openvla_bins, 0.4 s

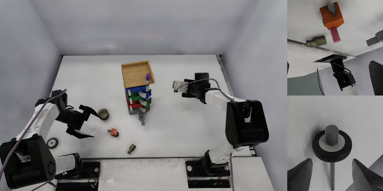R 292 -46 952, -11 -19 98, 12 -98 -18, 46. L -234 149 784, 50 39 77, 37 -90 23, 92. Camera 852, 1 -53 -85

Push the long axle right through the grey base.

127 127 144 128 128 128 125 128 128 128 128 128 128 255
